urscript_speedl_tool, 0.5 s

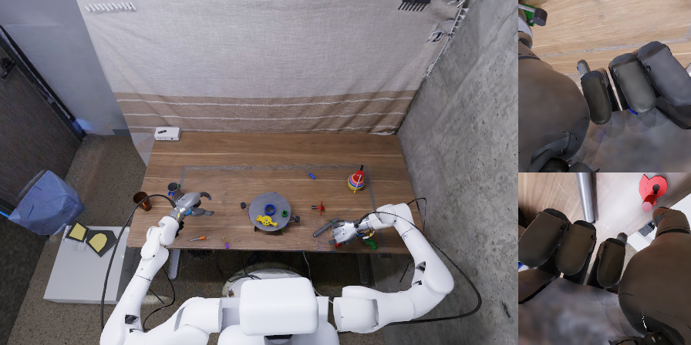R 344 1338 469, 1 99 14, 99 1 -14, 40, tips -52 -140 233, -51 -188 234, -22 -142 136, 2 -144 130, 17 -149 127. L -240 1194 583, 46 89 8, -27 5 96, 58, tips -79 136 216, -78 204 217, -40 150 120, -16 154 117, 1 158 112. Camera 1402, -1 84 54, 100 2 0

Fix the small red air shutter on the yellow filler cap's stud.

speedl(in_tool([-0.011, 0.003, 0.011, 0.00, 0.03, -0.12]), a=5) # right
rq_move(150) # right
set_thumb([0.000, 0.000, 0.000]) # right
set_index([0.000, 0.000, 0.000]) # right
set_middle([0.000, 0.000, 0.000]) # right
set_ring([0.000, 0.000, 0.000]) # right
set_little([0.000, 0.000, 0.000]) # right
speedl(in_tool([0.000, 0.000, 0.000, 0.00, 0.00, 0.00]), a=5) # left
rq_move(93) # left
set_thumb([0.000, 0.000, 0.000]) # left
set_index([0.000, 0.000, 0.000]) # left
set_middle([0.000, 0.000, 0.000]) # left
set_ring([0.000, 0.000, 0.000]) # left
set_little([0.000, 0.000, 0.000]) # left
